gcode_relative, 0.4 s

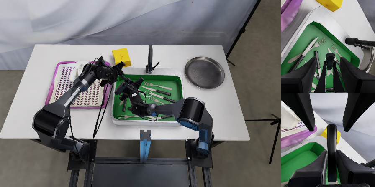R 335 65 170, 90 29 -33, 43 -71 55, 16. L 344 109 211, 44 -35 -83, 43 -72 54, 43. Camera -170 3 974, 47 -1 -88, -2 -100 0

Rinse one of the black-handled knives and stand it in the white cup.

T1 G91 G1 X-0.9 Y0.3 Z0.4 A0.3 B-0.2 C0.1 S0.0
T2 G91 G1 X5.5 Y-4.6 Z-10.4 A0.0 B0.0 C0.0 S41.8
